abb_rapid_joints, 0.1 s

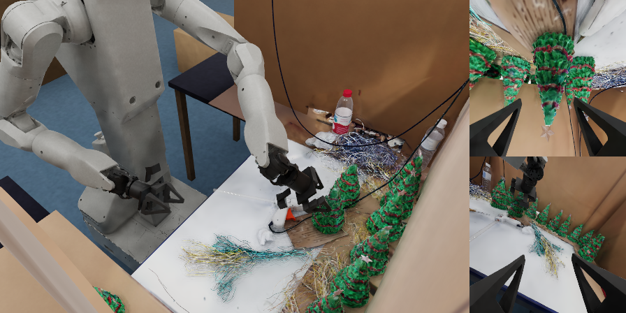R joints 33 -15 2 117 15 6 0, 445 -222 120, 98 19 -3, 18 -88 44, 79. L joints 63 11 -80 -57 -75 5 75, 810 43 145, 63 43 -65, -59 80 -4, 89. Torso joints -275. Base. Camera 958 -627 930, -41 59 -70, 82 58 0
T_ROB_R: MoveAbsJ [32.8,-14.9,1.9,116.9,14.7,6.0,-0.4], vmax, fine, tool0;
T_ROB_R: g_MoveTo 78.9;
T_ROB_L: MoveAbsJ [63.3,11.3,-80.1,-56.6,-74.6,4.8,75.4], vmax, fine, tool0;
T_ROB_L: g_MoveTo 89.2;
Set_torso [-275.0];
Set_base [0.0,0.0,0.0];

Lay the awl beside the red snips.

T_ROB_R: MoveAbsJ [31.5,-18.8,3.1,112.4,23.7,16.6,-4.0], vmax, fine, tool0;
T_ROB_R: g_MoveTo 73.7;
T_ROB_L: MoveAbsJ [62.0,13.7,-76.4,-63.0,-72.9,10.9,75.3], vmax, fine, tool0;
T_ROB_L: g_MoveTo 90.0;
